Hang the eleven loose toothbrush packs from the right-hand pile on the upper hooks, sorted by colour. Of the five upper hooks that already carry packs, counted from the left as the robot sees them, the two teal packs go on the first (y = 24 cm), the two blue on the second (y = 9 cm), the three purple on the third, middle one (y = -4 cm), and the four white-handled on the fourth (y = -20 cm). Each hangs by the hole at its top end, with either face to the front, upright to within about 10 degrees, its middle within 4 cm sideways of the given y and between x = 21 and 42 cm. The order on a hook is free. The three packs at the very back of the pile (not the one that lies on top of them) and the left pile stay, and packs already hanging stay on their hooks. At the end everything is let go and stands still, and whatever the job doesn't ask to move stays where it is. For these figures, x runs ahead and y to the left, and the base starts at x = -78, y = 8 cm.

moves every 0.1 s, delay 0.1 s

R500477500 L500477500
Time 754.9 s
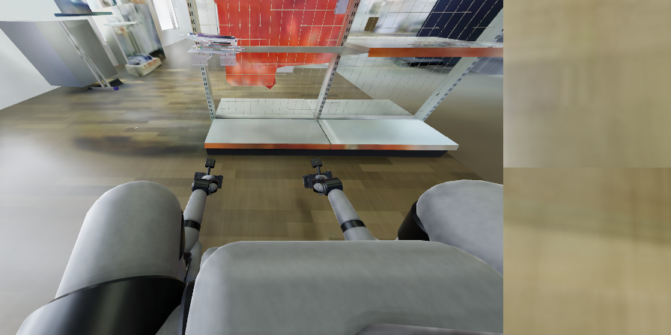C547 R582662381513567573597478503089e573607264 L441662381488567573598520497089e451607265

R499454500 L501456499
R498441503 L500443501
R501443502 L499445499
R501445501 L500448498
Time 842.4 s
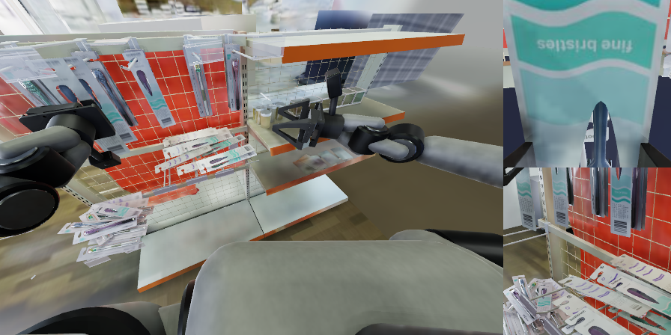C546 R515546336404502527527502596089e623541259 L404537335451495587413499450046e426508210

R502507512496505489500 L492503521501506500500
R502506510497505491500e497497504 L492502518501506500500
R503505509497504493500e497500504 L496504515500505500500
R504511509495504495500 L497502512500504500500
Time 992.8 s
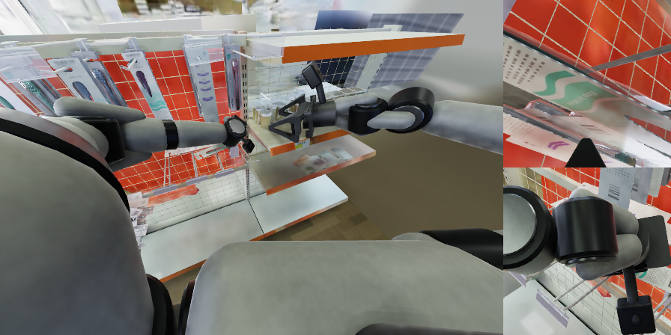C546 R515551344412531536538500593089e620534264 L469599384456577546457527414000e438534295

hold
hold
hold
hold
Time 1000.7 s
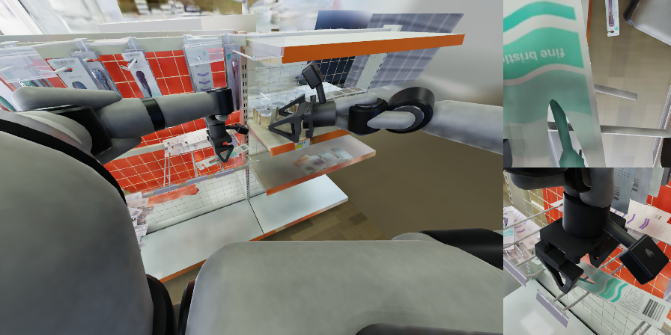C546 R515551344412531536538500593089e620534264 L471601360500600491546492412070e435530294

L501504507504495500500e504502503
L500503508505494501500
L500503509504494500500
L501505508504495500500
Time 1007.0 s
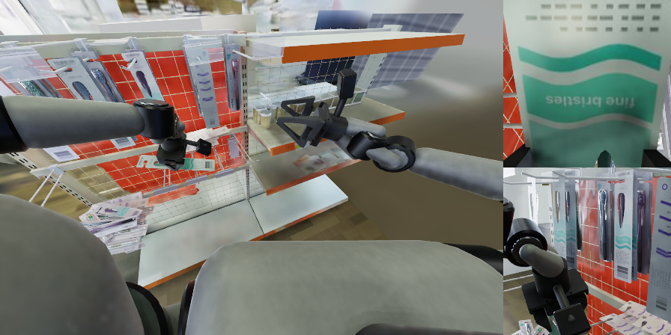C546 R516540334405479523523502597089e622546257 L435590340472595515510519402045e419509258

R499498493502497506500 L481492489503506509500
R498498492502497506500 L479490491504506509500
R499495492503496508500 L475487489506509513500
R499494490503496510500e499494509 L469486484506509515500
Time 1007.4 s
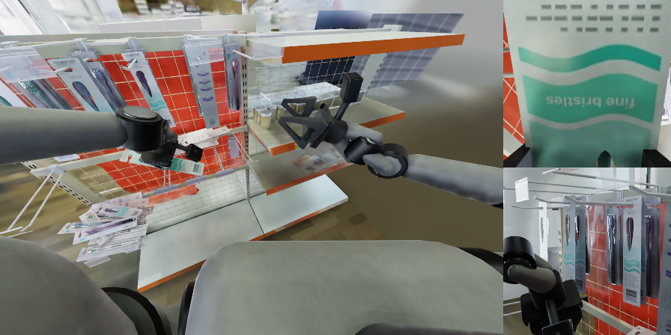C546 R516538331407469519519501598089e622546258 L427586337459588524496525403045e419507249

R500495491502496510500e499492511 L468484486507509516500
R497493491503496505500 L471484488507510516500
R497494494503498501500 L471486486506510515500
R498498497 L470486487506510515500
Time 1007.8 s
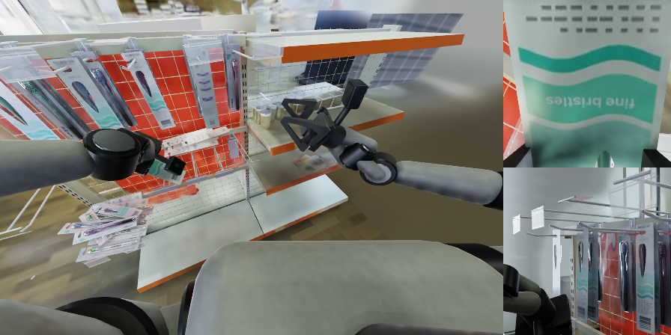C546 R516537329410459515516501599089e622545261 L414580331445574538476530408045e420506235

R499498497 L469486486506510515500
R499498498 L470487486505510515500
R499498498 L468488486505510515500
R500498499 L466489486505510515500
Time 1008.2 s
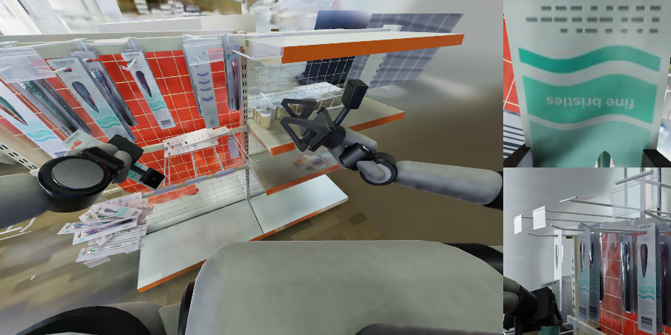C546 R516537329410459515516501599089e622545261 L404574327438557554455530416045e422507221

L465491485504509515500
L466491485503510515500
L467492485503511515500
L467492484504510514500
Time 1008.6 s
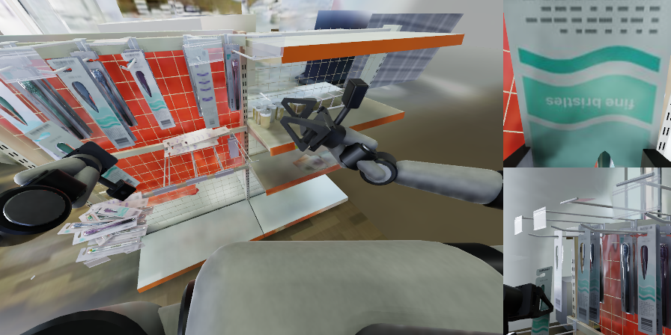C546 R516537329410459515516501599089e622544261 L391568323436538567436524426044e425509212

L467493484503510514500
L468492484504510515500e503494501
L468492483504510515500e500492507
L470492483503509515500
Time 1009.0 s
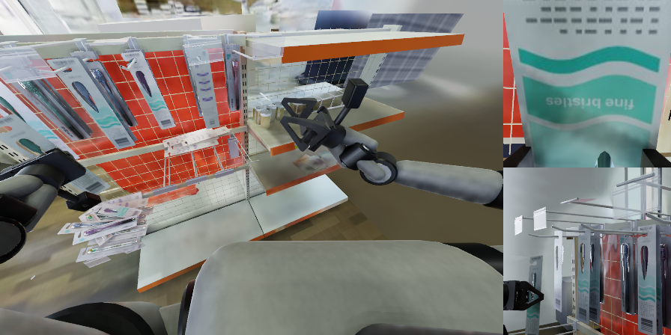C546 R516537329410459515516501599089e622544261 L378563318442519579422513439044e427509209

L471488482504509514500
L482481489503507510500
L492481494501504506500
L499485499501503503500e504497496
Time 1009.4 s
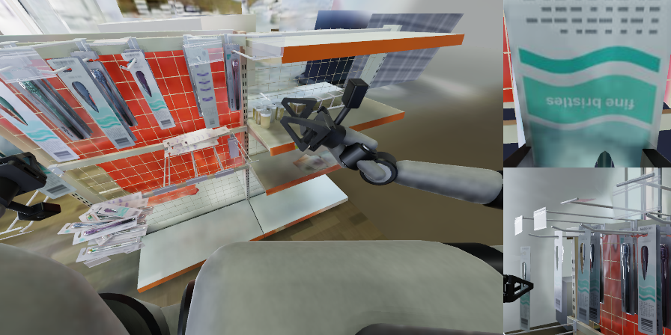C546 R516537329410459514515501599089e622544261 L368556312448505585415502448044e427507210

L499487498e505496495
L500492497
L500492496
L500494496
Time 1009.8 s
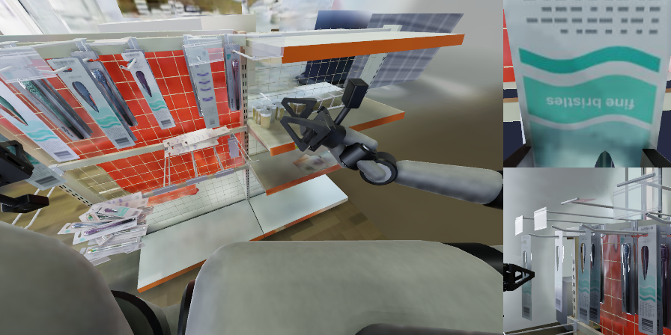C546 R516537329410459514515501599089e622544261 L368549313450503586414501449044e429506207

L500495498
L500494499
L501494499
L501494499
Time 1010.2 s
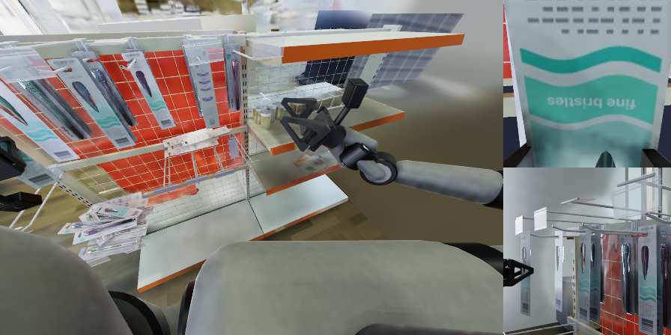C546 R516537328410459514515501599089e622544261 L368547313449503586414501449044e430506206

L500495498
L501497499
L501500499
L501501499
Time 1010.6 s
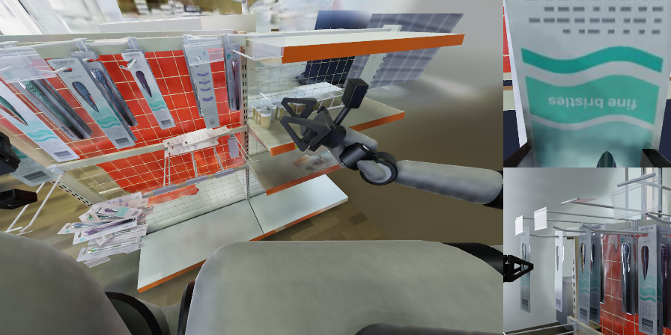C546 R516537328410459514515501599089e622544261 L368544312449503586414501449044e431506204

hold
L500501498
L500502499
L500502499
hold
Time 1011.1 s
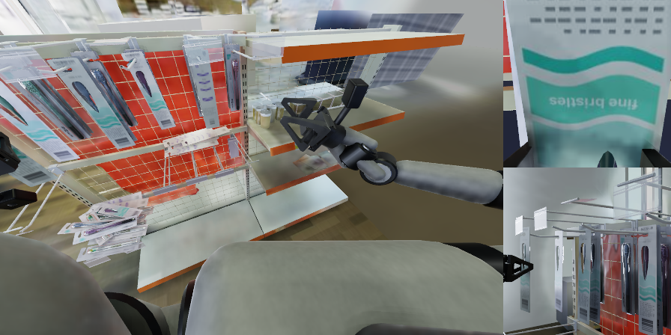C546 R516537328410459514515501599089e622544261 L368544312449504586414501449044e431506204

hold
L498501505501501502500
L497501510503503504500
L498502509503503503500
L499504508
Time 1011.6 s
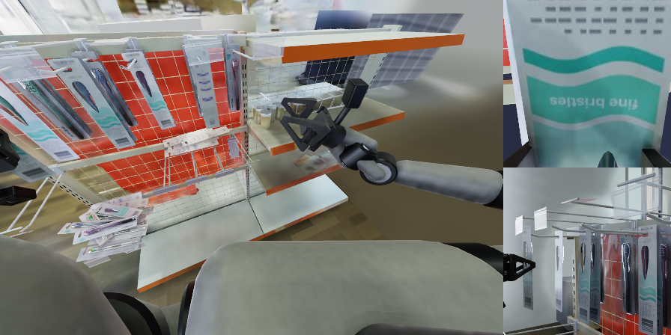C546 R516537328410459514515501599089e622544261 L367543314452500588412499452044e429506206

L497503507
L496502505
L499504505
L499504506
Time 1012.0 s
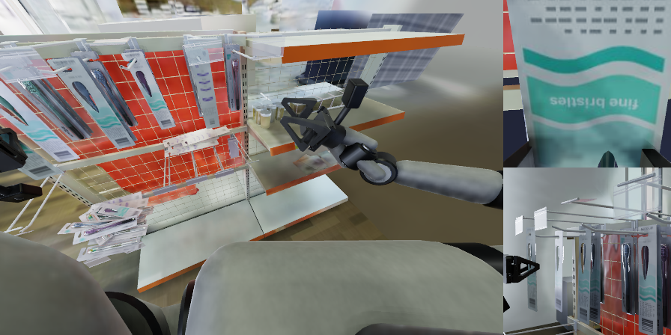C546 R516537328410459514515501599089e622544261 L367544317453500588412499453044e428506209

L500505507
L498504504
L497503501
L497503499
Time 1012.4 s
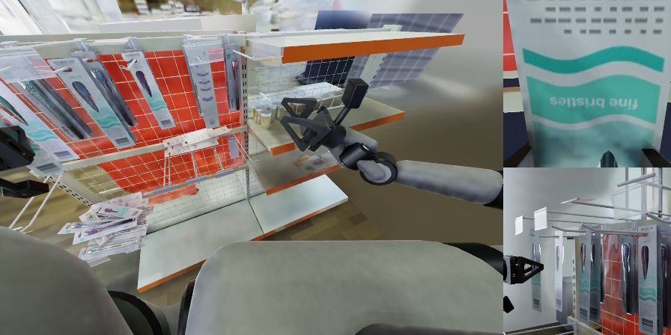C546 R516537328410459514515501599089e622544261 L369544320454499589411499454044e427506211

L497503498
L497503499
L497503499
L498503499
L498501499
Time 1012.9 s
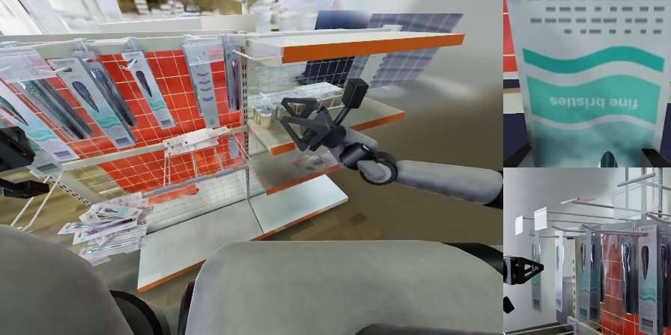C546 R516537328410459514515501599089e622544261 L368545319453499588412499453044e427506211

hold
hold
hold
hold
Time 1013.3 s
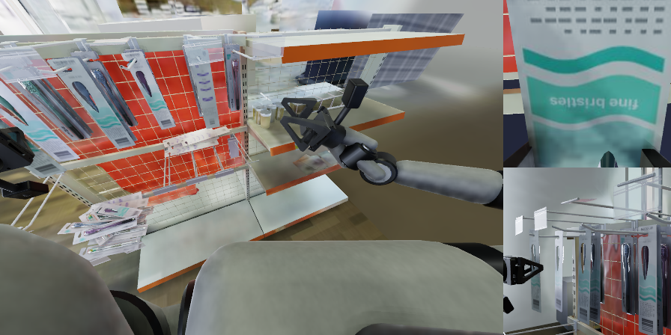C546 R516537328410459514515501599089e622544261 L368545319453499588412499453044e426506211

R499506505498502493500 L500500501
R499511510496504486500 L500500502499499500500
R500512514496506483500 L501502509
R501510514497506484500 L502504516
R500511514496506484500 L500503525
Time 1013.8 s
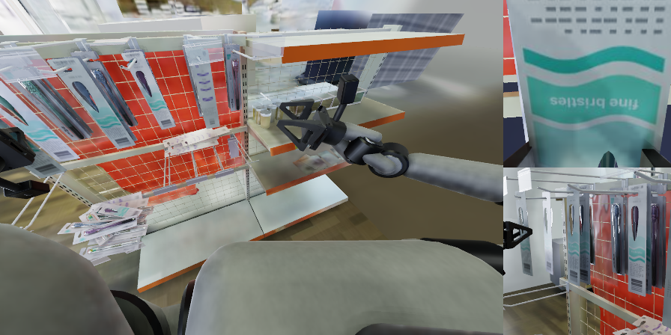C546 R515541332405477519519503598089e623544258 L367546321451500587413499451044e426506213

R501511515496507484500 L494501525
R501505511498505490500 L495499516
R502505511498504490500 L500500507
R502511514496506485500
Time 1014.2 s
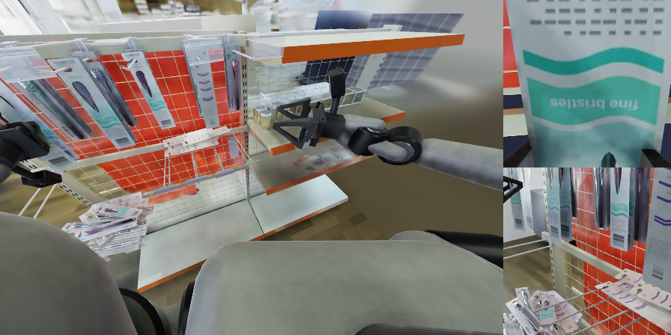C546 R515545335403496525525503597089e623541258 L366547328452501588412499452044e423506220

R502509516496507484500
R501507513497505487500
R502507511497504490500e496494506
R502505508498503494500e497502503
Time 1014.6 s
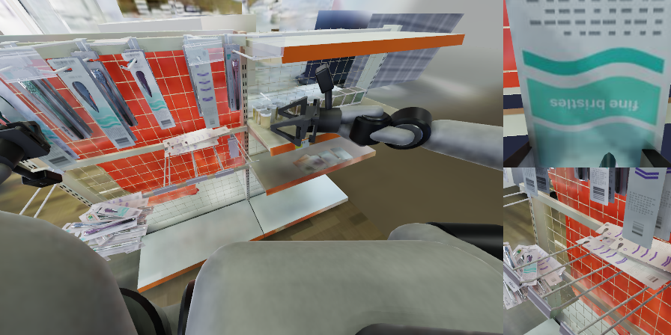C546 R515548339406516531531501595089e622536261 L366547328452500588412499452044e423506220

R503509508497504495500
R503514509495505493500
R502508509497504493500
R502504510498504492500
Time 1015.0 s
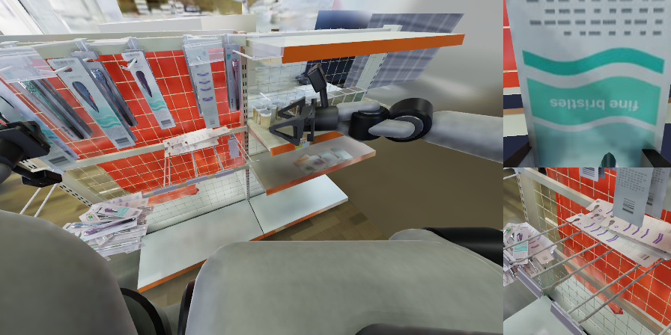C546 R515551341409525533534502594089e621535262 L366547328452500588412499452044e423506220

R502504508498503493500
R502501505500502497500e498502503
R502501504e499506500
R504505504498502500500
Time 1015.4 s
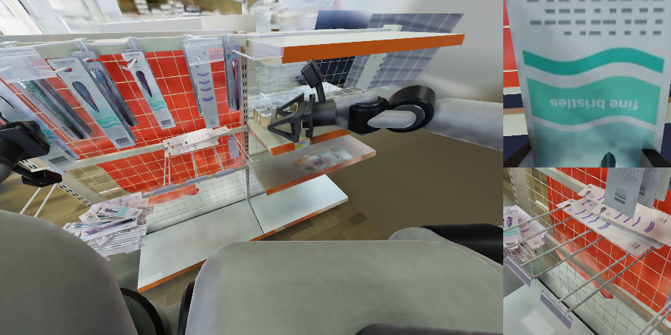C546 R514550343411530534536498593089e620532264 L366547328452500588412499452044e423506220

R504506504498502499500
R503503504
R503503504
R502502503
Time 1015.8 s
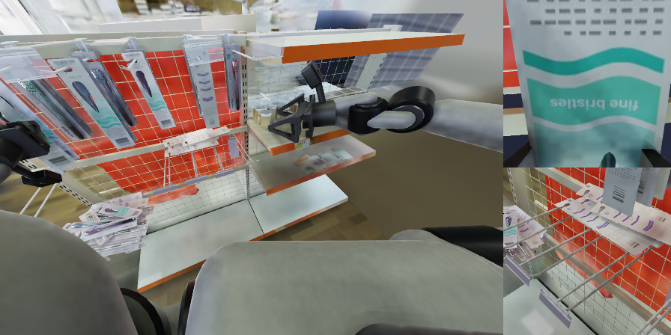C546 R515551343411531535536499593089e620533264 L366546328452500588412499452044e423506220

R501502501
R501502500
hold
hold
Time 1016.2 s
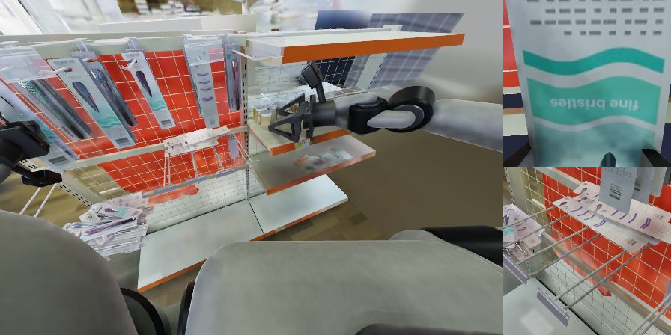C546 R515551343412531535537499593089e620533264 L366546328452500588412499452044e423506220

hold
hold
L500500500500500500540
L500500500501500500540
L500500500501500500532
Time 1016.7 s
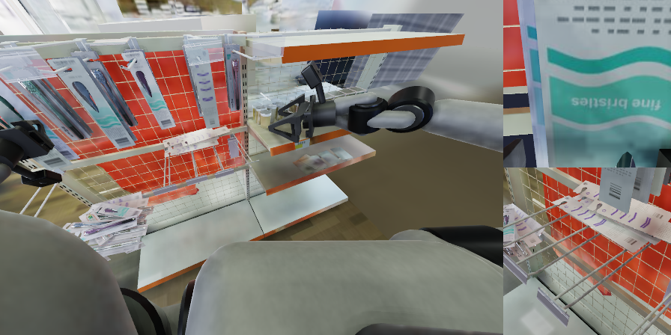C546 R515552343412531535537499593089e620533264 L366546329452500588412499452067e423506220

L500502499500500500512
L500503500
L500503500
L500503500
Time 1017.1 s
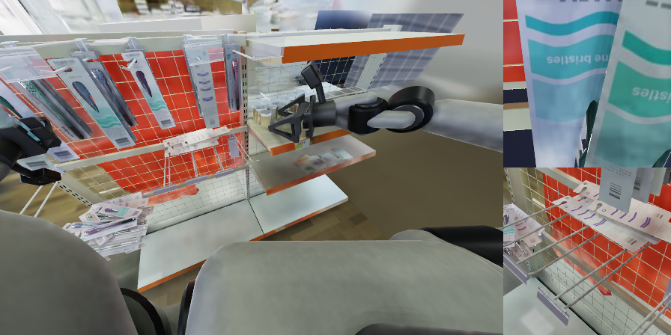C546 R515552343412531535537499593089e620533264 L366545329452499588412499452088e423506219

L500503499
L508503486
L515503474499499499500
L522510475498493494500
L524517483497487490500
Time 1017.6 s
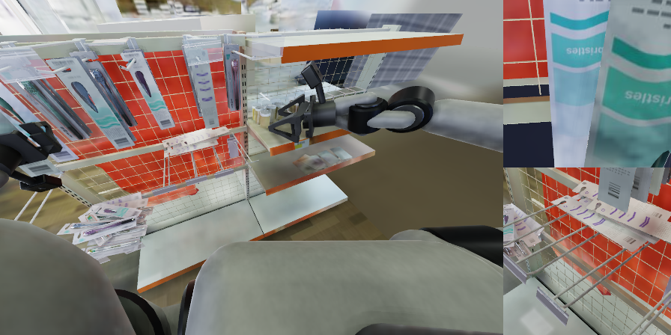C546 R515552343412531535537499593089e620533264 L370546323451500587413501451088e425506215

L519517492497492492500
L519525496495492491500
L524535498494488487500
L533544501493487483500
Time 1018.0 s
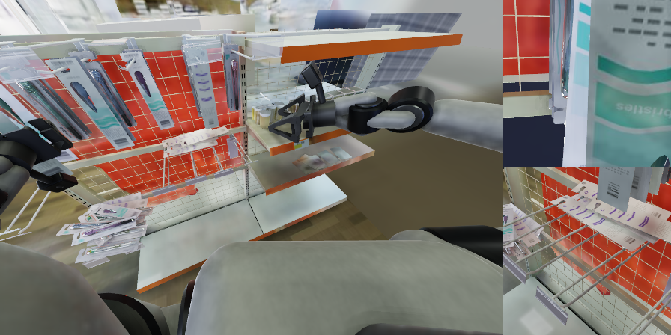C546 R515552343412531535537499593089e620533264 L375546322440502580420508440089e428506209

L500500500500500500500 B500500500
L500500500500500500500
L492503493498496500500
L504500500500498497500
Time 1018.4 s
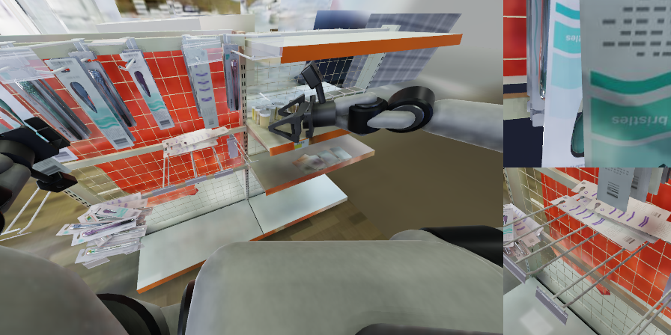C546 R515552343412531535537499593089e620533264 L373546320433503574426511433090e428507209

L502501501
L502501501
hold
hold
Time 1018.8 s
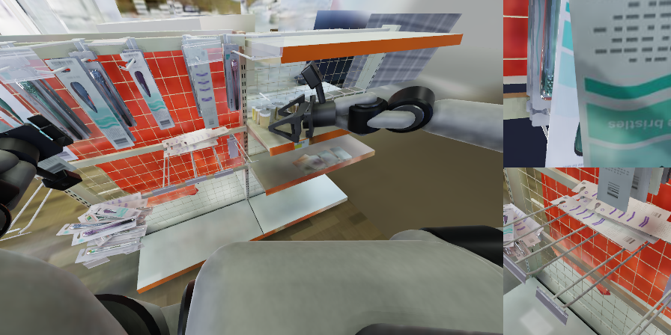C546 R515552343412531535537499593089e620533264 L375546321433504574427512433090e428507209

R500495496502498507500
R500490490503496514500
R500489486504494517500
R500490485505494517500
R500489485505494517500
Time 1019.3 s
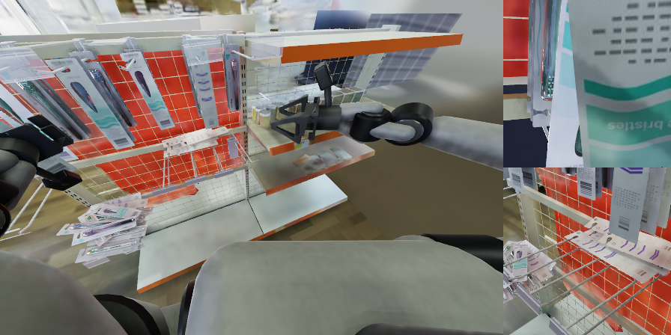C546 R515548341406513533533502594089e621539260 L375546321433505574427512433090e428507209

R499489484505493517500
R500488485505494517500
R500489485505494516500
R499489484506494516500
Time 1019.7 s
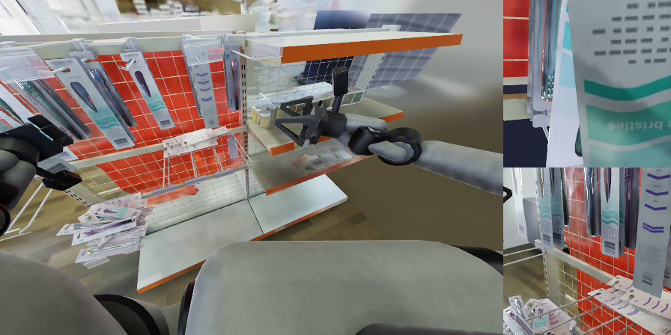C546 R516542336404488526526503597089e622545257 L375546321433505574427512433090e428507209

R499489484506493516500
R497491482505492516500e500495511
R498490484505493516500e499491515
R496490487505495508500
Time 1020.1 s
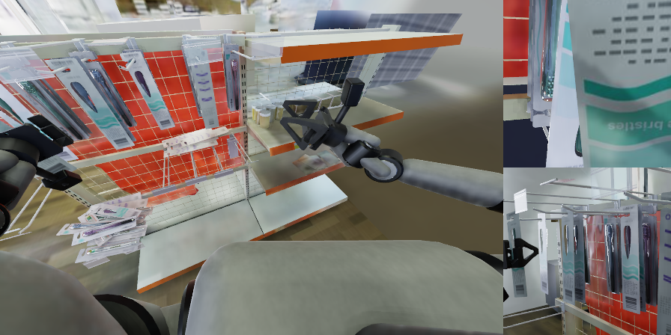C546 R517539331409463519519504598089e622547258 L375546321433505574427512433090e428507209

R496493492504497502500
R497498495
R498498496
R498498496
R498498496
R499498497
